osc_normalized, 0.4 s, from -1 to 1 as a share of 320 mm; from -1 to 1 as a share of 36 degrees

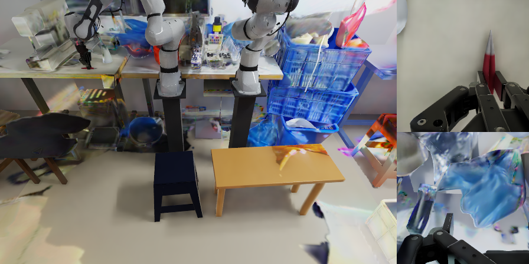R 343 -303 384, 47 0 -88, -1 100 0, 88. L 184 833 48, 0 -1 -100, -100 8 0, 17. Camera -1305 118 750, 74 -3 -67, -4 -100 0

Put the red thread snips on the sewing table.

[0.000, 0.000, 0.000, 0.000, 0.000, 0.000, -1.00, 0.000, 0.001, -0.001, 0.000, 0.000, 0.000, 1.00]
